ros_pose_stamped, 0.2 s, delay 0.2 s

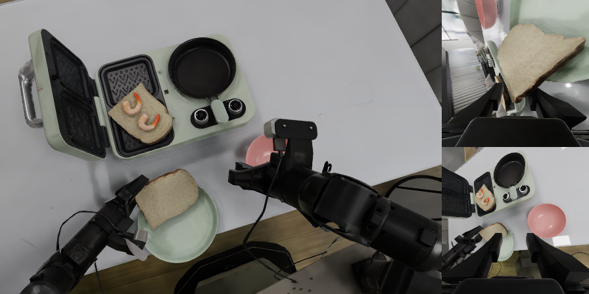R 269 -86 211, 48 24 -84, -22 -90 -38, 42. L 325 149 69, 59 -65 -48, -20 47 -86, 41. Camera 175 12 763, 26 -8 -96, -29 -96 1
right_pose: {position: {x: 0.2692, y: -0.0861, z: 0.2113}, orientation: {x: -0.948, y: 0.155, z: -0.226, w: 0.163}}
right_gripper: {position: 0.0416}
left_pose: {position: {x: 0.3254, y: 0.1489, z: 0.0687}, orientation: {x: -0.242, y: 0.827, z: -0.457, w: 0.222}}
left_gripper: {position: 0.0414}

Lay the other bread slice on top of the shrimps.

right_pose: {position: {x: 0.2689, y: -0.0861, z: 0.2115}, orientation: {x: -0.948, y: 0.155, z: -0.226, w: 0.163}}
right_gripper: {position: 0.0406}
left_pose: {position: {x: 0.3223, y: 0.1488, z: 0.0686}, orientation: {x: -0.192, y: 0.831, z: -0.456, w: 0.255}}
left_gripper: {position: 0.0346}
